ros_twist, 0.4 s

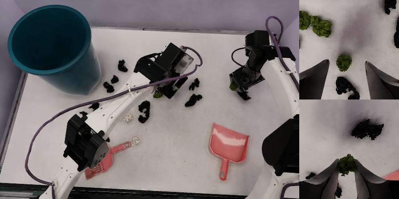R 469 -332 68, 16 -27 -95, -87 -49 0, 24. L 453 -48 64, 35 -30 -89, -65 -76 0, 64. Camera 147 2 763, 34 1 -94, 4 -100 1

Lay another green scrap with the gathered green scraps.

right_twist: {linear: {x: 0.000, y: 0.000, z: 0.000}, angular: {x: 0.00, y: 0.00, z: 0.00}}
right_gripper: {position: 0.020}
left_twist: {linear: {x: 0.001, y: 0.001, z: -0.004}, angular: {x: -0.01, y: -0.01, z: 0.00}}
left_gripper: {position: 0.065}
